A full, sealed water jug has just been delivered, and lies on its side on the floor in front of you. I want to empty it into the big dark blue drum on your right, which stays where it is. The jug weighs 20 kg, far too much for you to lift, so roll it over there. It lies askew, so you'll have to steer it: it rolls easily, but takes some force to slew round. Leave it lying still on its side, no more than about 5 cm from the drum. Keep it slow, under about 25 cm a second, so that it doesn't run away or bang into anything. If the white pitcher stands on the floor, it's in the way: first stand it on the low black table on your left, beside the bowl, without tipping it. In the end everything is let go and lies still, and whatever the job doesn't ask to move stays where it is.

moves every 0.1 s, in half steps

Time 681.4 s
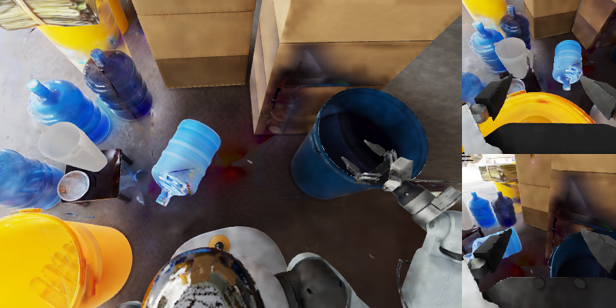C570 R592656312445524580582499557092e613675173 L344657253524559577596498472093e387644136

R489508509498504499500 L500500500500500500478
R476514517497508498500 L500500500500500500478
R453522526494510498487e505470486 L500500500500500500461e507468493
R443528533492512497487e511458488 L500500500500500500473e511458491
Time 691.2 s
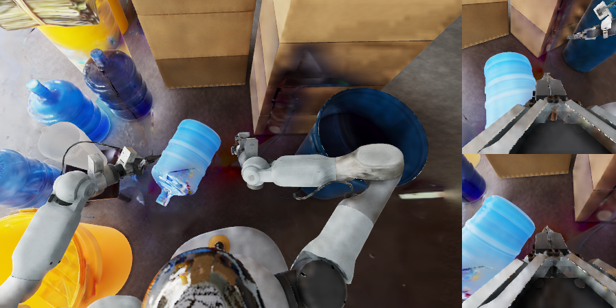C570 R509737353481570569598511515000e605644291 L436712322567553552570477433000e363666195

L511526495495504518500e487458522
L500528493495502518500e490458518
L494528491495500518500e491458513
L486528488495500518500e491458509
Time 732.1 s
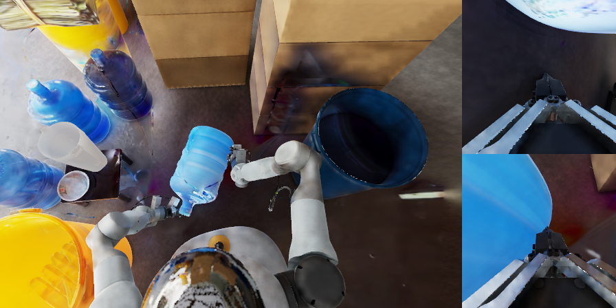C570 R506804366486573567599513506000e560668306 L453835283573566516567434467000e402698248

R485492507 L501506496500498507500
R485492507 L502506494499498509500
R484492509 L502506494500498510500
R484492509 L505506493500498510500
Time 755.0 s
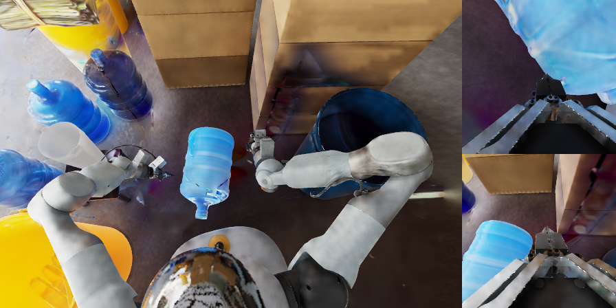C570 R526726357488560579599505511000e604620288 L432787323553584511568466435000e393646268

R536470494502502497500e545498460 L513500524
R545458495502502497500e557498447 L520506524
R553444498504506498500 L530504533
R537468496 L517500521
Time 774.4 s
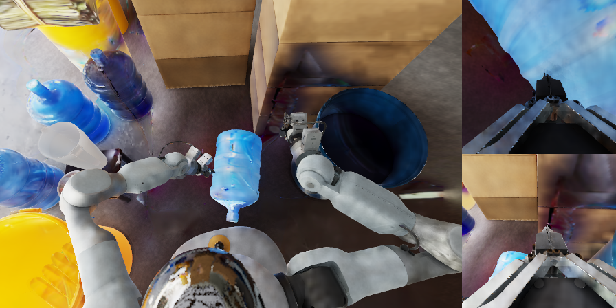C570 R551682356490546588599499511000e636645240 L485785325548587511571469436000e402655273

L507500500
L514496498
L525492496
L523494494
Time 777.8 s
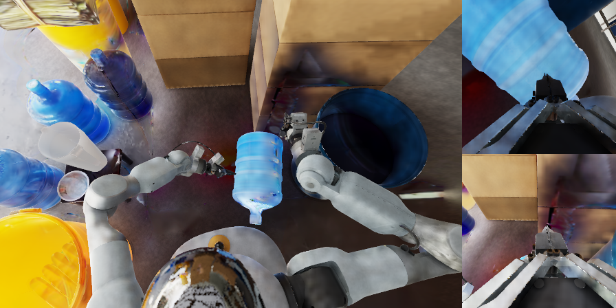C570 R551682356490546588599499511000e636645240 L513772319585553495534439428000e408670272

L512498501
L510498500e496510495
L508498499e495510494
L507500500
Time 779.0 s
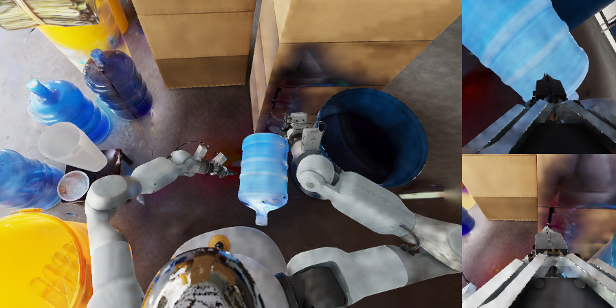C570 R551682356490546588599499511000e636645240 L515772319584553495534439429000e408672272

hold
hold
hold
hold
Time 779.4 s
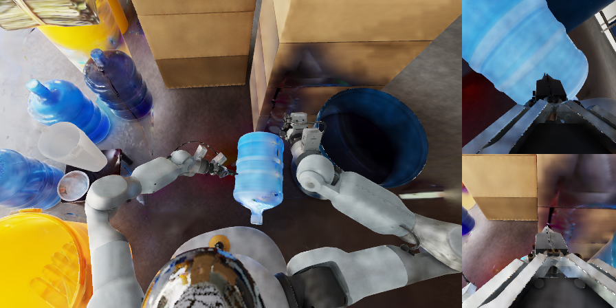C570 R551682356490546588599499511000e636645240 L515772319584553495534439429000e408672272

hold
hold
hold
hold
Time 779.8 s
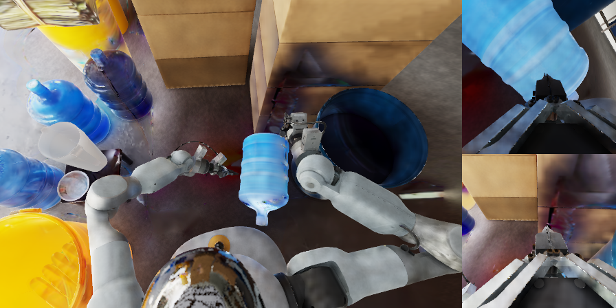C570 R551682356490546588599499511000e636645240 L515772319584553495534439429000e408672272

hold
hold
hold
hold
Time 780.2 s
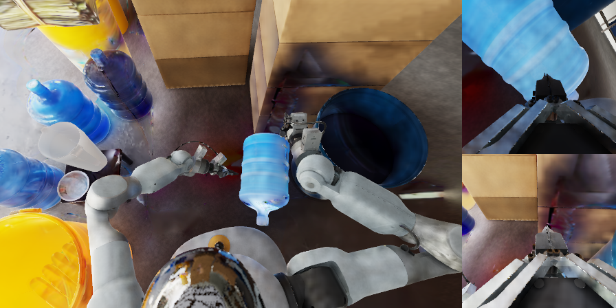C570 R551682356490546588599499511000e636645240 L515772319584553495534439429000e408672272

hold
hold
hold
hold
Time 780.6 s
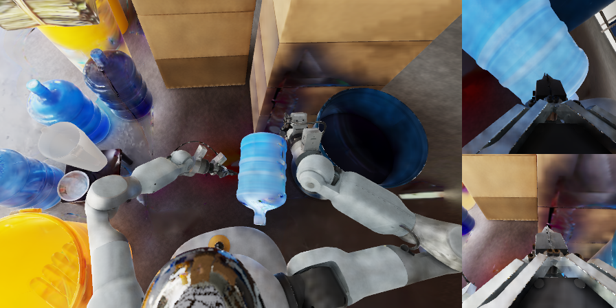C570 R551682356490546588599499511000e636645240 L515772319584553495534439429000e408672272

hold
hold
hold
hold
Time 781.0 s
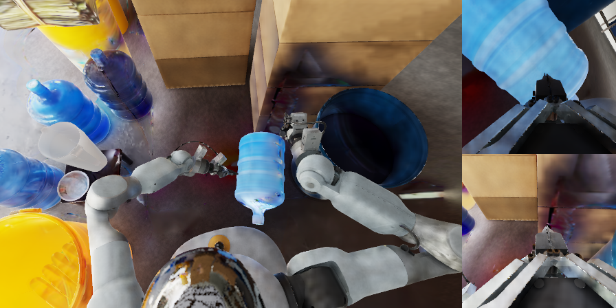C570 R551682356490546588599499511000e636645240 L515772319584553495534439429000e408672272

hold
hold
hold
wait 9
L503510500
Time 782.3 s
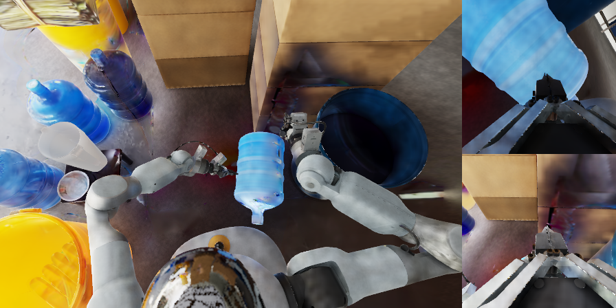C570 R551682356490546588599499511000e636645240 L515772320584553495534439429000e409672272

L507520500
L510530500
L510536500
L507534500
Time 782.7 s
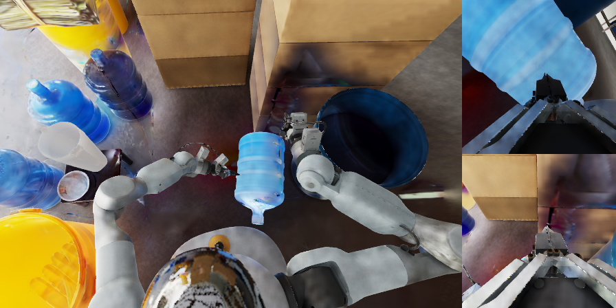C570 R551682356490546588599499511000e636645240 L518778320584553495534439429000e412676272

L507530500
L510520500
L511514498e504522491
L514510498e502520490
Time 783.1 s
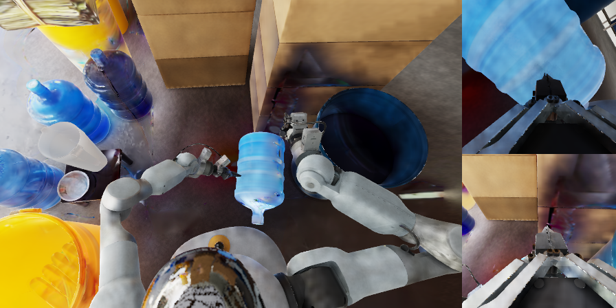C570 R551682356490546588599499511000e636645240 L520781320584554494534439428000e415680271

L514506500
L513502499
L514498498
L515496496
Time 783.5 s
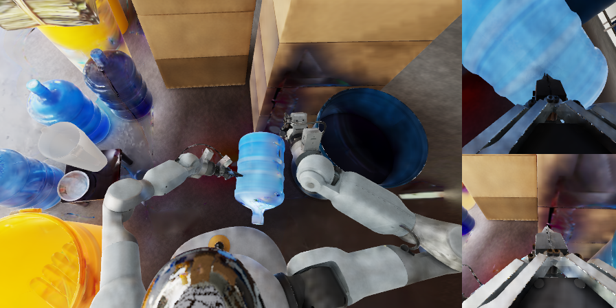C570 R551682356490546588599499511000e636645240 L522782320584554495534439428000e416681271

L519492497
L528490495
L535488495e503512495
L541486494e505514493
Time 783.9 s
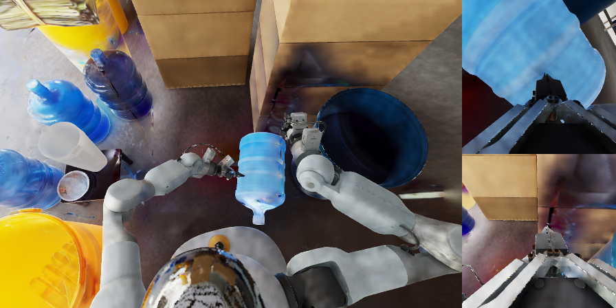C570 R551682356490546588599499511000e636645240 L525781319584554494535439429000e416682271

L537486496
L529488496
L522490496
L524490497
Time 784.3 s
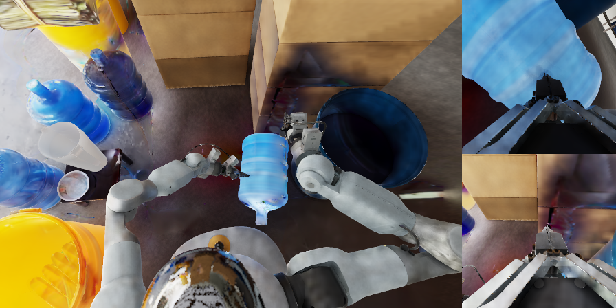C570 R551682356490546588599499511000e636645240 L530779319584554495535439429000e418683271

L524488497
L534486497
L539484496e508512496
L537484496e506514495
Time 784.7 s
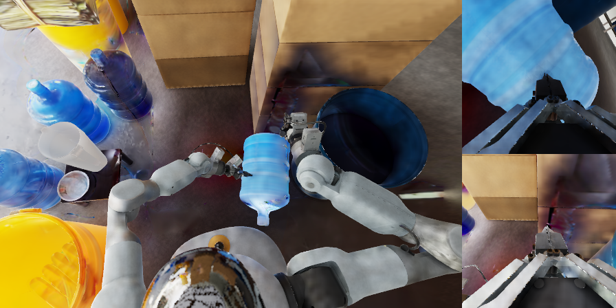C570 R551682356490546588599499511000e636645240 L535777319584554495534439428000e419683271

L529488493
L522492496
L525492496
L525492496
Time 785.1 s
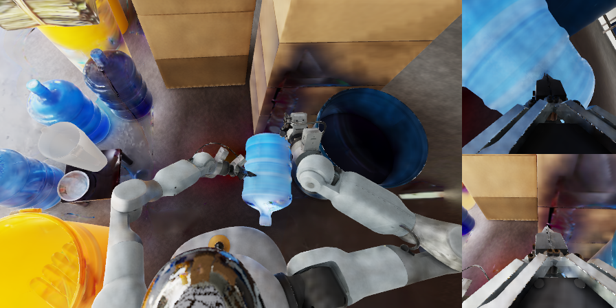C570 R551682356490546588599499511000e636645240 L539776319584554495534439428000e421684271

L523492494
L526492494
L500500500
L500500500500500500500
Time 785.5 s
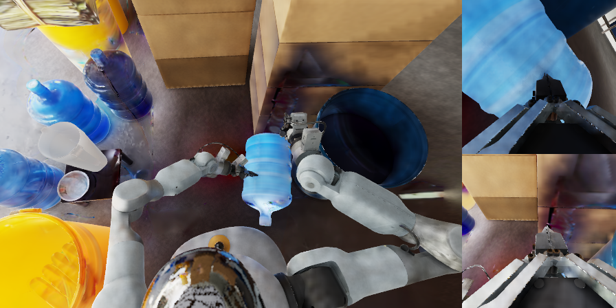C570 R551682356490546588599499511000e636645240 L540775319584553495534439428000e421684271

L492508501
L499504502
L497504500
hold
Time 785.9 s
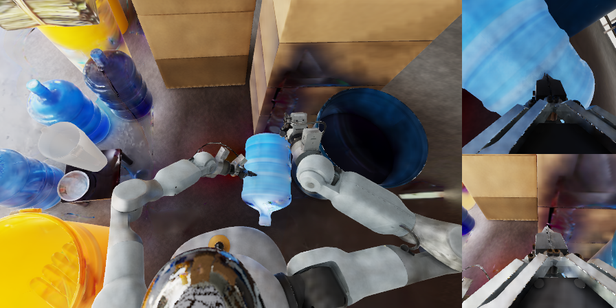C570 R551682356490546588599499511000e636645240 L539775319584554495535439429000e421684271

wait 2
L498498499
L497496498
L494492498
L491488503
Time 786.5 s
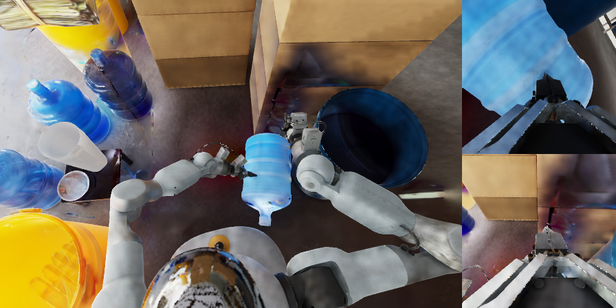C570 R551682356490546588599499511000e636645240 L539775318584554495535439429000e420683271

L487482505
L487478505
L487478505
L489480505e483498493
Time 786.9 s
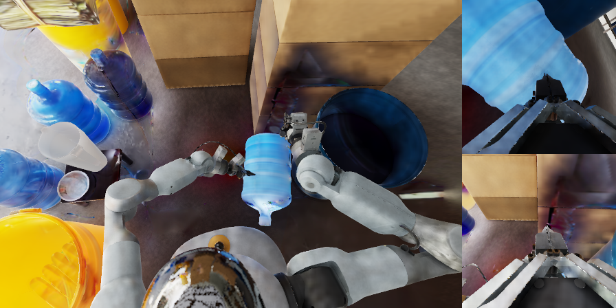C570 R551682356490546588599499511000e636645240 L536772319584555495535439429000e417682271

L493488503e487504494
L499494502
hold
hold
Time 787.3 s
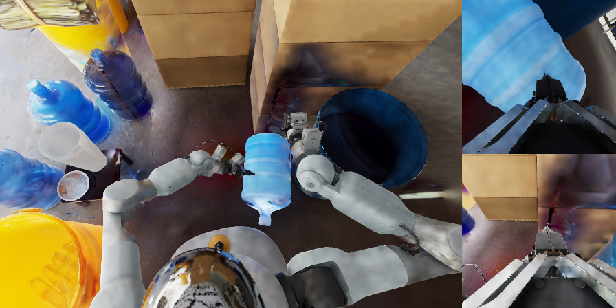C570 R551682356490546588599499511000e636645240 L536770319584554495535439429000e415681270

hold
R500500500500500500533 L482476502500500500519
R500500500500500500533 L466452503500500500519
R500500500500500500540 L457434509500500500540
R500500500500500500540 L462430505501500498536
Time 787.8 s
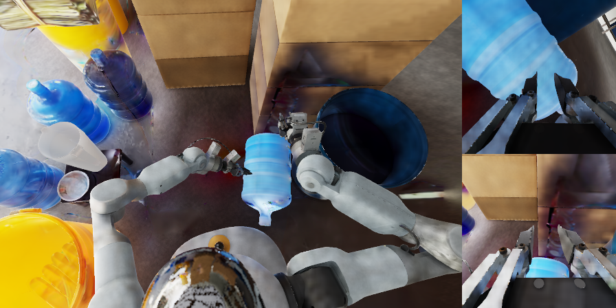C570 R551682356490546588599499511039e636645240 L529762320584555495535439429031e408676270

R500500500500500500532 L467438502501500498525
R500500500500500500540 L467444502501500498540e464450499
R500500500500500500535 L473448501500500500532e472448502
R500500500500500500525 L473456501502502501523
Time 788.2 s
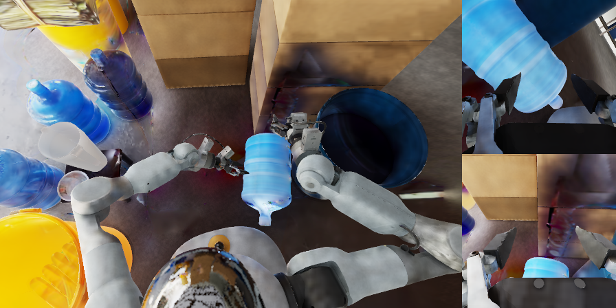C570 R551682356490546588599499511085e636645240 L523751320584554495536439429074e401668269

R500500500500500500511 L478466500500502500508
L483474500
L487478501500500500515
L490480500500500500515e494466505
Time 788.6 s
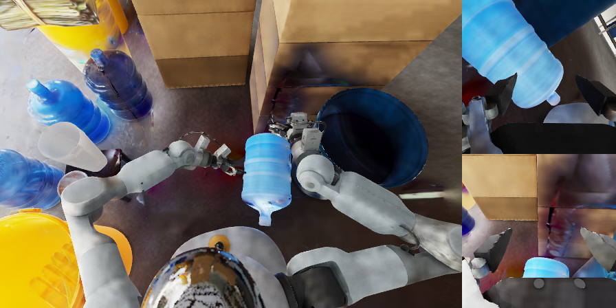C570 R551682356490546588599499511092e636645240 L519747320584554495535439429085e398664268

L492482501501500498511e497464508
L492486501
L496490499
L494488501
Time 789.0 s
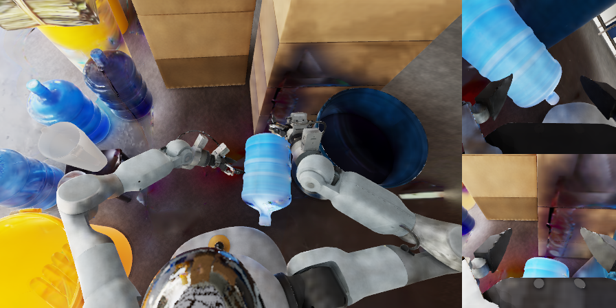C570 R551682356490546588599499511092e636645240 L518745320584554495535439429092e397660269

L494488501
L494488501e499476504
L496490502e503476507
L499496502
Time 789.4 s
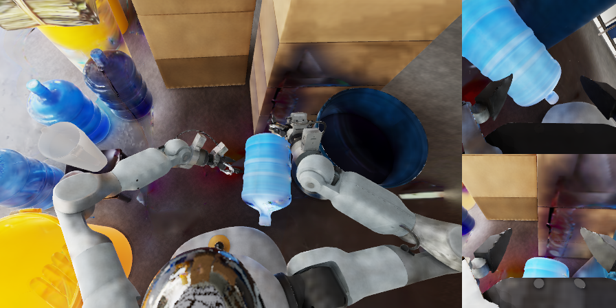C570 R551682356490546588599499511092e636645240 L517743320584554495535439429092e397657269

hold
L503496500
L503496500
L503496500
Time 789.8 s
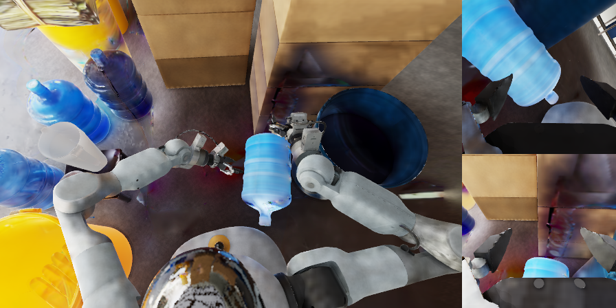C570 R551682356490546588599499511092e636645240 L517743320584554495535439429092e397657269

hold
hold
hold
hold
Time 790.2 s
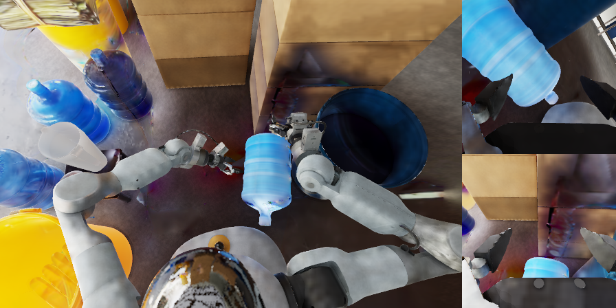C570 R551682356490546588599499511092e636645240 L517743320584554495535439429092e397657269

hold
hold
hold
hold
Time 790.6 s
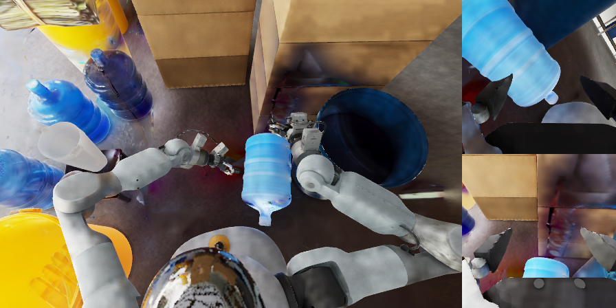C570 R551682356490546588599499511092e636645240 L517743320584554495535439429092e397657269

done
